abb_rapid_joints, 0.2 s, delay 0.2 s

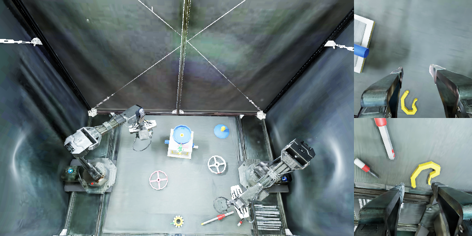R joints 40 -14 47 5 62 27, -148 -319 77, 1 -12 -99, 98 20 -1, 39. L joints 47 6 13 162 -83 -55, 199 193 142, -35 -10 -93, -27 96 0, 39. Camera -230 48 1236, 46 -3 -89, 0 -100 3
T_ROB_R: MoveAbsJ [39.6,-14.2,47.1,4.8,61.9,26.5], vmax, fine, tool0;
T_ROB_R: g_MoveTo 38.7;
T_ROB_L: MoveAbsJ [47.3,5.8,12.8,161.5,-83.3,-54.7], vmax, fine, tool0;
T_ROB_L: g_MoveTo 39.5;

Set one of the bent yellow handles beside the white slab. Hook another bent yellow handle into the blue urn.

T_ROB_R: MoveAbsJ [43.1,-13.0,49.3,8.2,66.0,24.7], vmax, fine, tool0;
T_ROB_R: g_MoveTo 40.1;
T_ROB_L: MoveAbsJ [52.8,15.8,2.8,164.2,-83.7,-50.5], vmax, fine, tool0;
T_ROB_L: g_MoveTo 40.2;
